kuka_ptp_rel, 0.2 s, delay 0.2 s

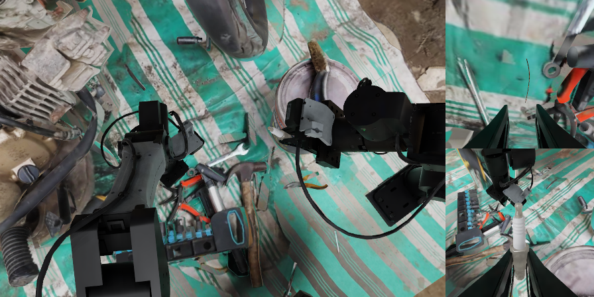R joints 40 57 34 -18 -5 -5, 228 -99 268, 52 55 -65, 73 -68 0, 16. L joints -29 131 80 -39 0 51, 347 120 50, 0 0 -100, -98 -18 0, 32. Camera 177 77 862, 16 -11 -98, -56 -83 0

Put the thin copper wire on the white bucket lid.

R: PTP_REL {A1 0.06, A2 0.13, A3 0.14, A4 -0.21, A5 0.05, A6 0.03}
R: GRIP(0.0)
L: PTP_REL {A1 -0.15, A2 0.59, A3 -0.27, A4 1.01, A5 -0.04, A6 -0.13}
L: GRIP(28.0)
